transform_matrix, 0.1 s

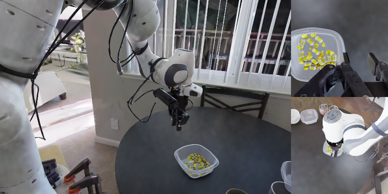R 602 51 175, -1 1 -100, 18 98 1, 36. Camera 55 -484 660, 52 75 -42, 83 -56 2
matrix: -0.984 0.180 -0.007 0.602 0.180 0.984 0.008 0.051 0.008 0.007 -1.000 0.175; gripper: 0.036

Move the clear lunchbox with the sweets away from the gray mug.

matrix: -0.985 0.174 0.000 0.626 0.174 0.985 -0.001 0.036 -0.001 -0.001 -1.000 0.149
